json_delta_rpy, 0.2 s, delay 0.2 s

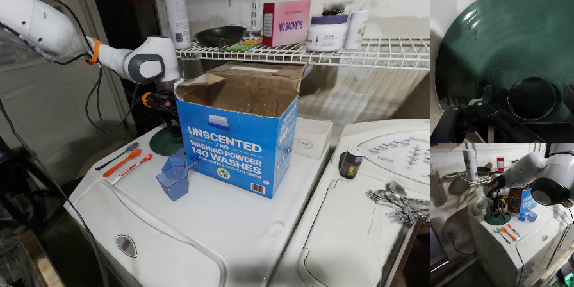R 644 103 34, -1 -3 -100, -1 100 -3, 78. Camera 189 -485 453, 63 55 -55, 62 -78 -8

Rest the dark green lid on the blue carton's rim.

{"arm": {"position": {"x": -0.7, "y": -0.7, "z": -0.9}, "rotation": {"roll": 0.2, "pitch": 0.1, "yaw": -0.2}}}
